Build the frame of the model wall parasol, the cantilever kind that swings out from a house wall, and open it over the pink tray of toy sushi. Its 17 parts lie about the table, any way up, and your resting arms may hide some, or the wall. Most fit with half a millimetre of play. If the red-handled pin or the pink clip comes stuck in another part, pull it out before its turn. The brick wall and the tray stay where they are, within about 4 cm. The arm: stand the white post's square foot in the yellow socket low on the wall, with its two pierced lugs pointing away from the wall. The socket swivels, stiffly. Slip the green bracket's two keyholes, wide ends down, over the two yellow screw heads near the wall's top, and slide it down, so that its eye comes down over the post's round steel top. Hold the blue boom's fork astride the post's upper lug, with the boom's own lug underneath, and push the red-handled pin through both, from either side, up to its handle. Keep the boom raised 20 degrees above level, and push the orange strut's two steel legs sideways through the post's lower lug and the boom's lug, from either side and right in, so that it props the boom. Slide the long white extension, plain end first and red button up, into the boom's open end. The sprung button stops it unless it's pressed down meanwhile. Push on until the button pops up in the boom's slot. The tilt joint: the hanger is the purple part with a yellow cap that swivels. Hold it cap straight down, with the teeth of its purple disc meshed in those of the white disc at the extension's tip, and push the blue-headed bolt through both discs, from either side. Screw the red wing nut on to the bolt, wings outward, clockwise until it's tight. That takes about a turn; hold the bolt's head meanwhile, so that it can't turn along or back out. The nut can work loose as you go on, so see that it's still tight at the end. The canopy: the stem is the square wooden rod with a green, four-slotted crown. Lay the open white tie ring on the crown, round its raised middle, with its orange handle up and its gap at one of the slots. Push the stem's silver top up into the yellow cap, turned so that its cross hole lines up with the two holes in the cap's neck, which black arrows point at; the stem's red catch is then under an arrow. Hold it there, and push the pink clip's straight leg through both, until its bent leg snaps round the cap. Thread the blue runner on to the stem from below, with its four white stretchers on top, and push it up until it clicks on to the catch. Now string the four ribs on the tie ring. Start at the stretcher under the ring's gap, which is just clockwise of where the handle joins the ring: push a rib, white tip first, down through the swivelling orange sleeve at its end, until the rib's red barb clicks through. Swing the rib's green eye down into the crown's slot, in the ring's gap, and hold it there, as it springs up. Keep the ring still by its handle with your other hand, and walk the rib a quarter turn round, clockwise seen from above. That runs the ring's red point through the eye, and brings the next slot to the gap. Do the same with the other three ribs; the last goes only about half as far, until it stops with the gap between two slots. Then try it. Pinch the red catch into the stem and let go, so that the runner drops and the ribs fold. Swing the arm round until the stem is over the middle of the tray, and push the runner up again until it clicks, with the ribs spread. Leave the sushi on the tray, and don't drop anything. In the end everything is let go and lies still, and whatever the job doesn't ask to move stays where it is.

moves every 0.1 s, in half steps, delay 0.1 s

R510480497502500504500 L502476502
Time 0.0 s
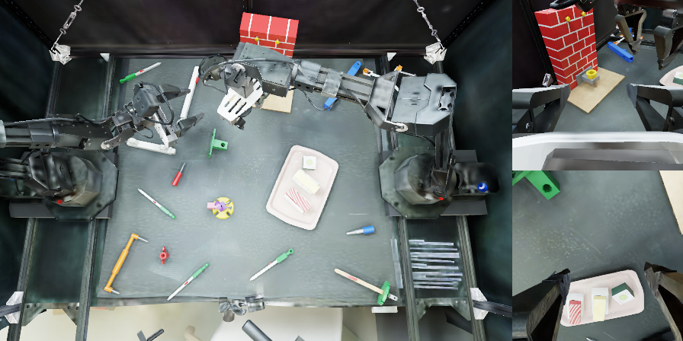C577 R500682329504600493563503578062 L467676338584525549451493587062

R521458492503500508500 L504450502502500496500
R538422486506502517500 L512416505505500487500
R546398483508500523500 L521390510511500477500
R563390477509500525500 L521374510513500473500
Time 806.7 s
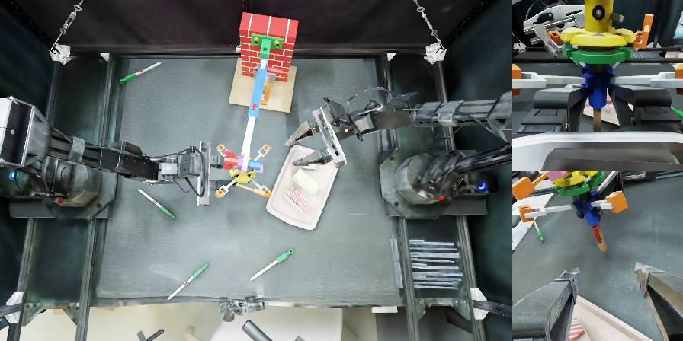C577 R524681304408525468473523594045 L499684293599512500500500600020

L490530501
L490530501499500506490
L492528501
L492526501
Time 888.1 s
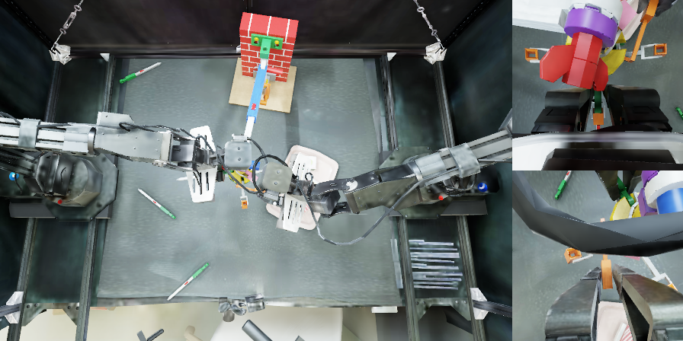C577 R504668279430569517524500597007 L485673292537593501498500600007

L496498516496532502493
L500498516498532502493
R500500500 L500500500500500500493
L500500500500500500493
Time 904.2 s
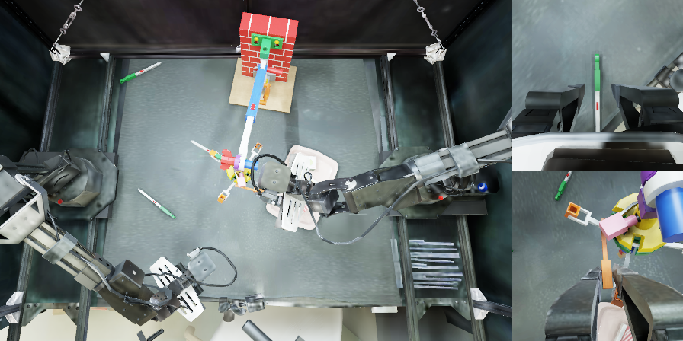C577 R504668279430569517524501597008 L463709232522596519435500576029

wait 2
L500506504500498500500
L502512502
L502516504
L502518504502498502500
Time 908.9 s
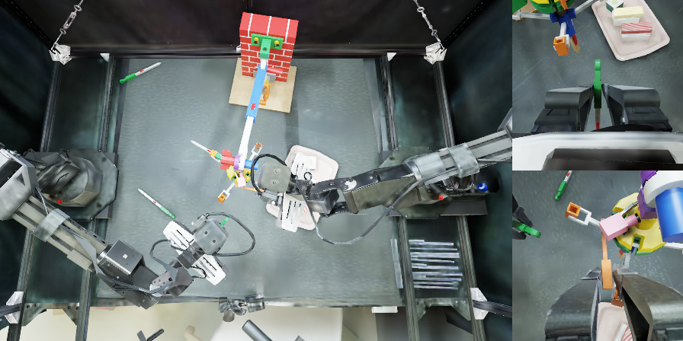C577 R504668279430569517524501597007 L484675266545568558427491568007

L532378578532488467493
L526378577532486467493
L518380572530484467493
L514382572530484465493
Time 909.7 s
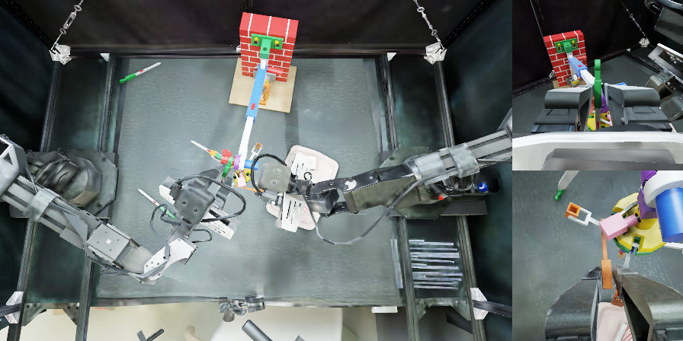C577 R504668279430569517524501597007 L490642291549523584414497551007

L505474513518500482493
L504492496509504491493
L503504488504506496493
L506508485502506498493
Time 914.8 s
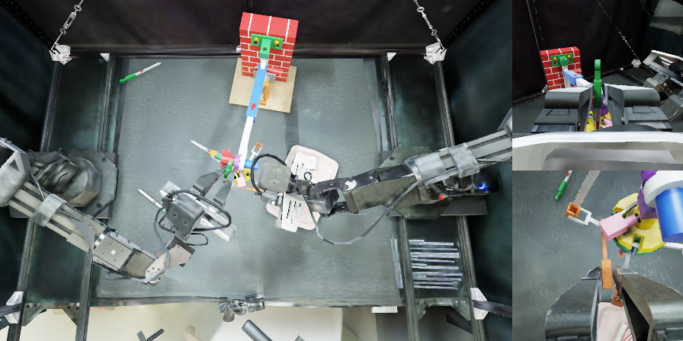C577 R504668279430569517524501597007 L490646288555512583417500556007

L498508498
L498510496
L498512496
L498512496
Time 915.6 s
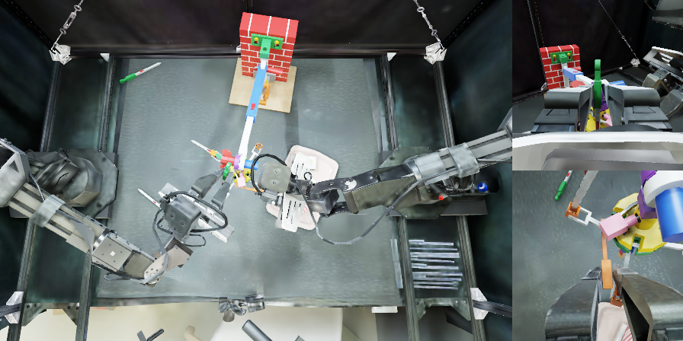C577 R504668279430569517524501597007 L489648287556512582417502556007

L498522496
L498524496504498502493
L497522494
L497522494
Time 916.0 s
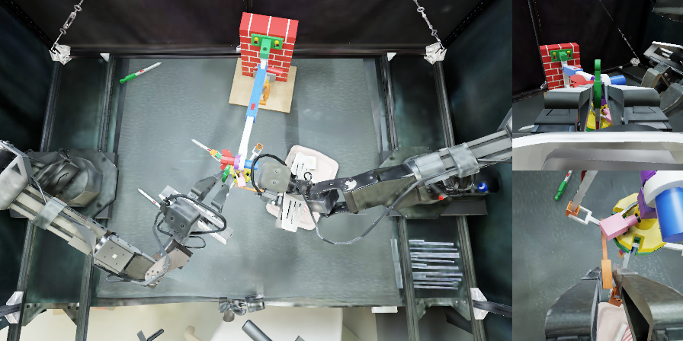C577 R504668279430569517524501597007 L489650287556512582417502556007

L497522494
L499520494
L497518494
L496522496502498502493
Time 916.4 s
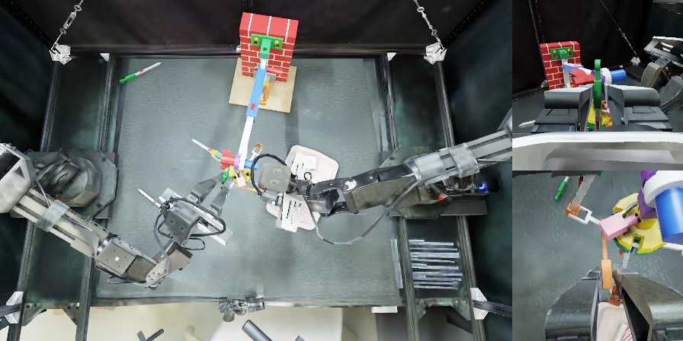C577 R504668279430569517524501597007 L488652286555511582417502556007

L497520494
L497520494
L497522494
L497520494502498502493
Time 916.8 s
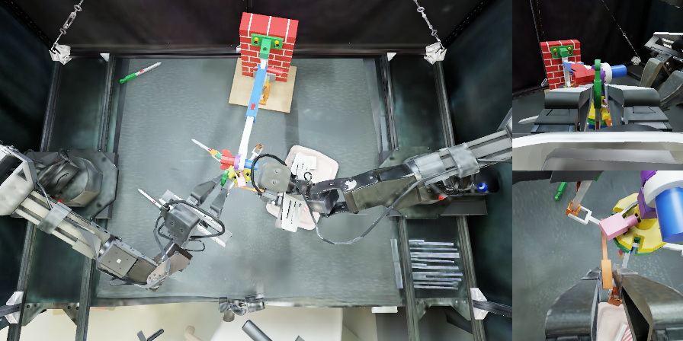C577 R504668279430569517524501597007 L488654285555511583417502555007

L498516496
L498512498
L498510498
L498508498
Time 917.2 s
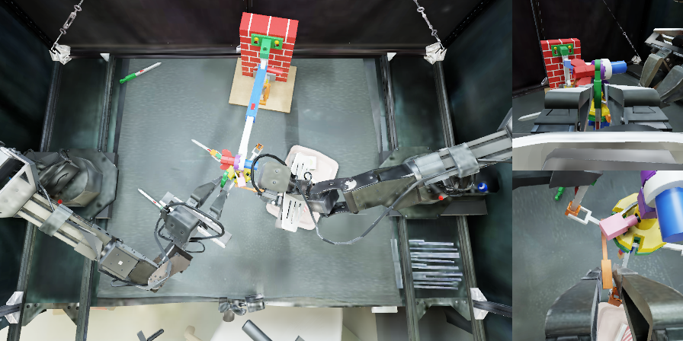C577 R504668279430569517524501597007 L487655285555511583416502555007

L500510500
L500510500
L500510498
L500508498
L500510498
L500510498
L500510500
L500510498
L500510500
L500506500
hold
L500506500
L500504500
hold
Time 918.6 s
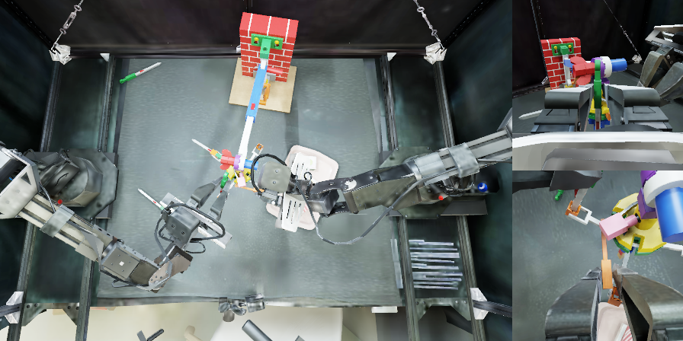C577 R504668279430569517524501597007 L487656285555511583416501555007

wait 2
L498504500
L498506498
L496512498
L496516496
L496516496
L496516496
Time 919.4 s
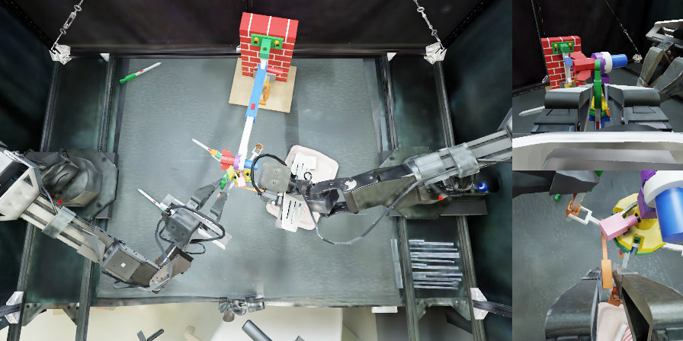C577 R504668279430569517524501597007 L487658284554511583416501555007

L494516495
L494514495
L496514496
L495518493
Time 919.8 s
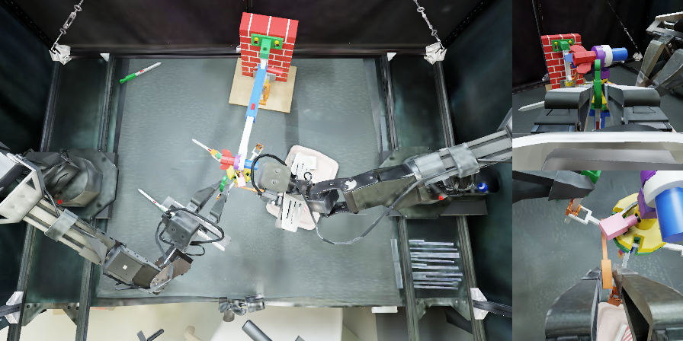C577 R504668279430569517524501597007 L486660283554511583416501555007

L494516495
L495516493
L495516493
L497514494
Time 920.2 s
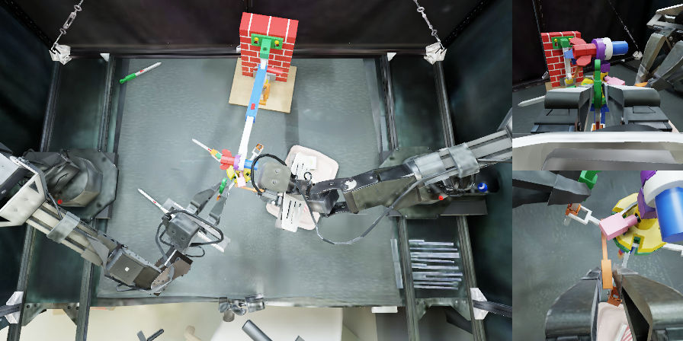C577 R504668279430569517524501597007 L486662283554511583416501554007

L495516493
L495518493
L495516493
L495516491
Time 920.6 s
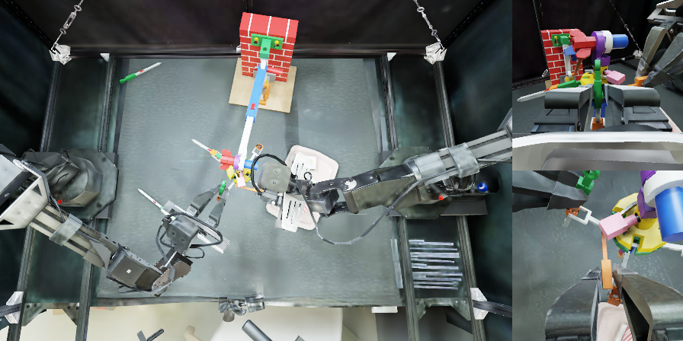C577 R504668279430569517524501597007 L486664282554511583416501555007

L495516493
L495516493
L495516493
L495516493
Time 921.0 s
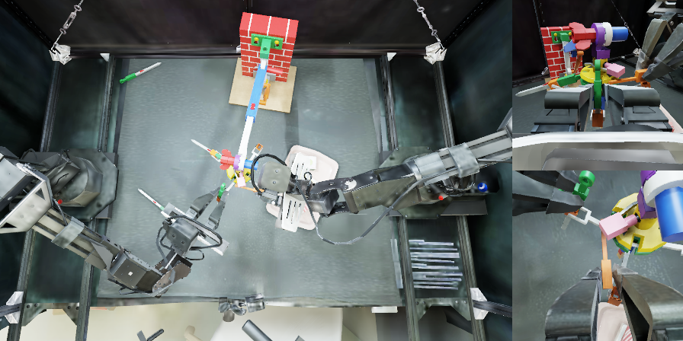C577 R504668279430569517524501597007 L485667281554511583416501555007

L494514495
L494516495
L493516491
L493518491
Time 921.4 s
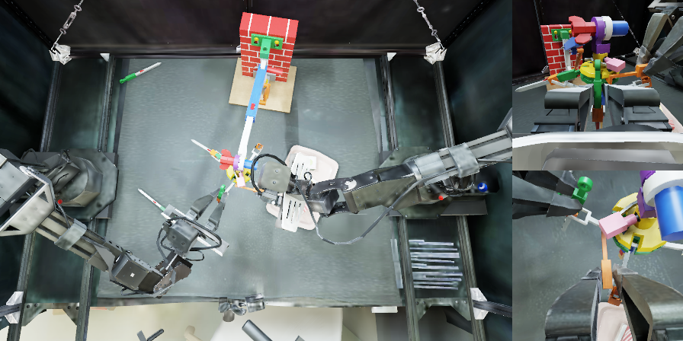C577 R504668279430569517524501597007 L485668281554510583416502554007

L500500500500500500493
L500500500
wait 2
R502502502 L502498502492498503493
R502502504 L504494504483498506493
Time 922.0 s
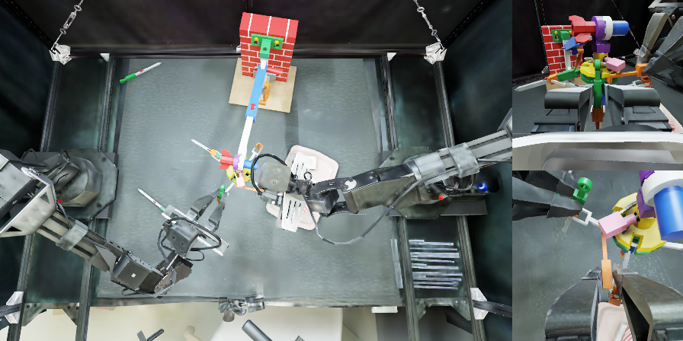C577 R504668280430569517524501597007 L485668281554510584416502554007

R501504506 L505490507479498506493
R504506504 L508492505475496507493
R504504504 L508494505475496511493
R504504504 L508496505472496513493
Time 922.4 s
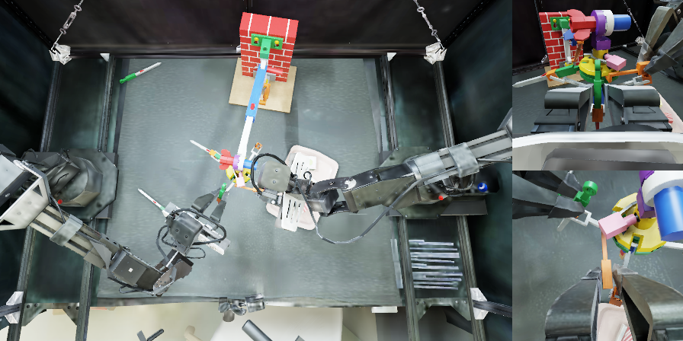C577 R504668280430569517524501597007 L485669281552524582415502553007

R504504504 L510494505472498513493
R504504504 L508494505472498513493
R504504504 L508496503470496513493
R504504504 L508496503470496513493
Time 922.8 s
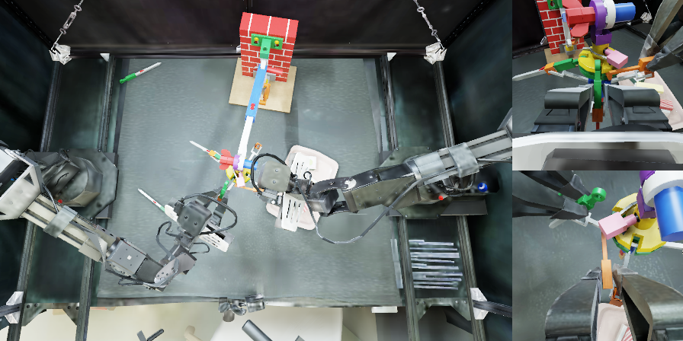C577 R504668280430569516524501597007 L486670282548541578414501552007

R504504504 L508496503472496513493
R504504504 L508496503473496511493
R504504504 L508496503473496511493
R504504504 L504498500481498508493
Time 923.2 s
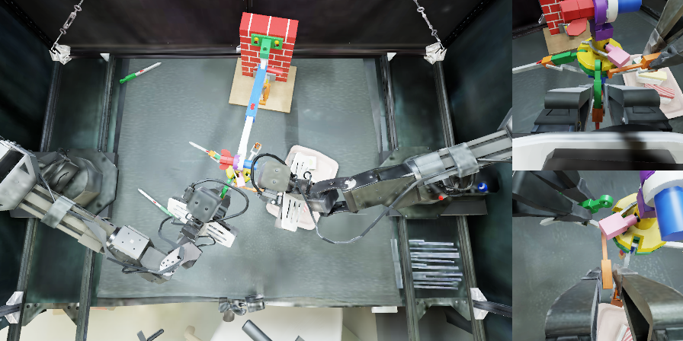C577 R504668280430569516524501597007 L486671282541556572413500550007

R503504506 L502500496489500505493
R504504504 L500502496
R504504504 L501500494
R504504502 L500498496
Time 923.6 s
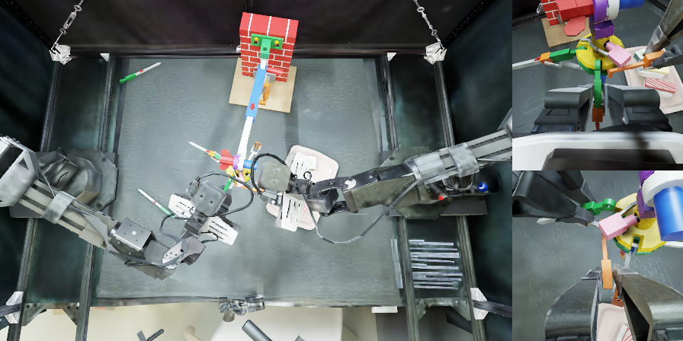C577 R504668280429569516523501597008 L487672283540559570413500550007

R504504504 L500498496
R504504504 L500498496
R504504504 L500498496
R504504504 L501498494
R504504504 L500498496
R504504504 L502498496
R504504504 L500498496
R504504504
R504504502 L500498496
R504502504 L500498496
R504502504 L500498496
R504504504 L500498496
R504502504 L500498496
R504502504 L500496496
R504502504 L498498496
R504504502 L500496496
R502502504 L500498496
R502504504 L500496496
R502504504 L500498496
R502502504 L500498496
hold
R502504504 L500498496
R502502504
R502502502 L502496502494500503493
R500500500 L503494506489500505493
L505492509488500503493
L505492509485500504493
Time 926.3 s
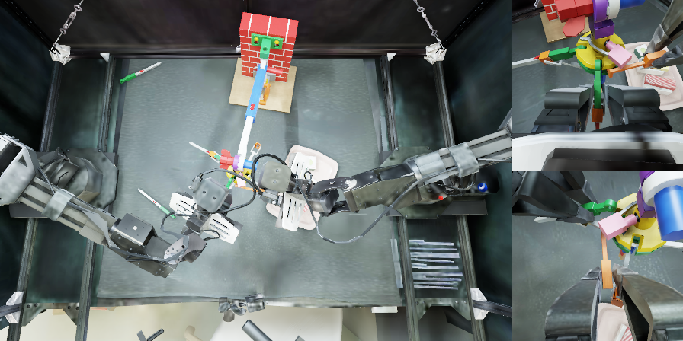C577 R504668280429569516523501597008 L487672283538564566413500550007

L505494511485500506493
L505496511483500508493
L505496511483500508493
L503496508483500508493
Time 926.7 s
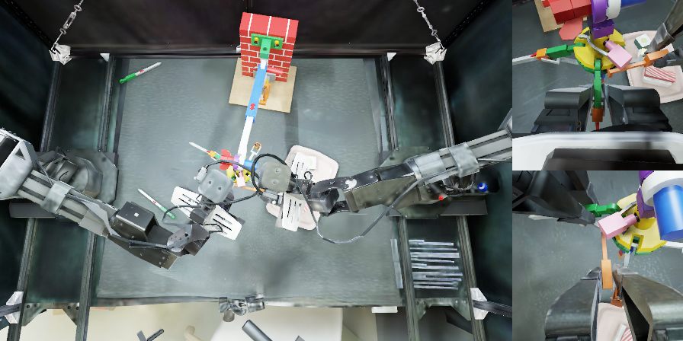C577 R504668280430569517523500597008 L487672283535572560414499551007

L503496508483500508493
L503496508483498506493
L503496508483498506493
L503502508485498508493
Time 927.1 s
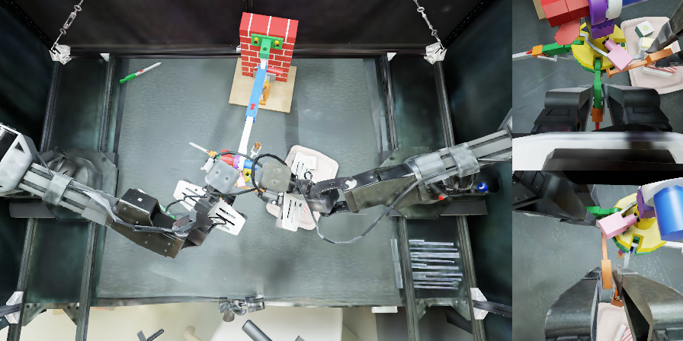C577 R504668280430569517523500597008 L487673283531580552415499552007

L501506508487500511493
L501506508491498509493
L501506508489498509493
L499508508487498511493
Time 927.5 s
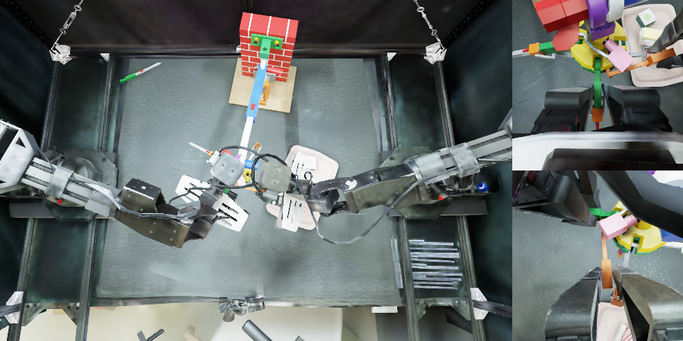C577 R504668280430569517524501597008 L487674283527585545415499553007

L499506506489498507493
L498506500496498504493
L498508502
L498506504
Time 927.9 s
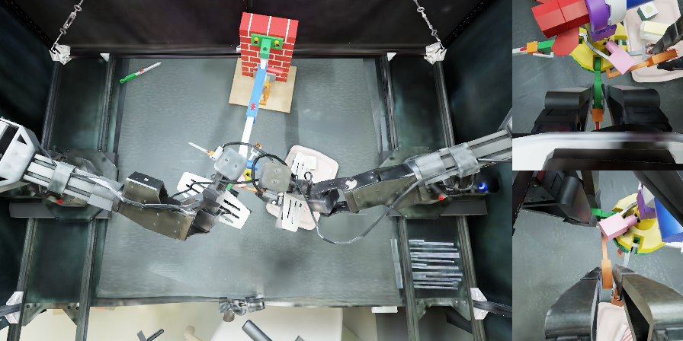C577 R504668280430569517524501597008 L487674283525587542415500553007

L498506504
L498506504
L497506506
L498506504
L498506504
L498508504
L498506504
L498506504
L498508504
L498506504
L498508504
L500506504
L500506504
L500504504
L500502504
L500504502
L500504504
L500502504
L500504504
R498498500 L495502506498508500493
L491498509498518500493
R496496500 L489494511498524500493
R496496498 L487496513498530500493
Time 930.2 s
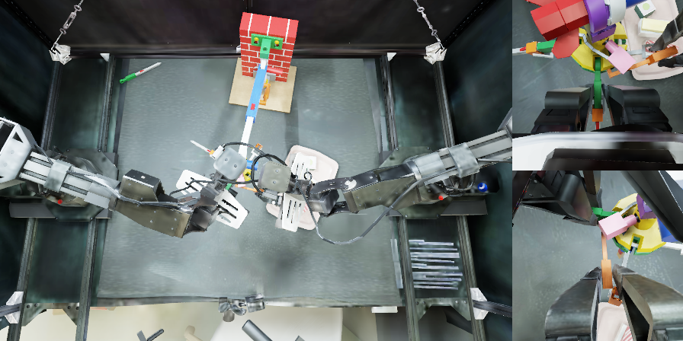C577 R504668280430569517524501597008 L487674283528588539420499560007

L487498513498536500493
L488498515498538498493
L488498517498538498493
L491498511498524498493
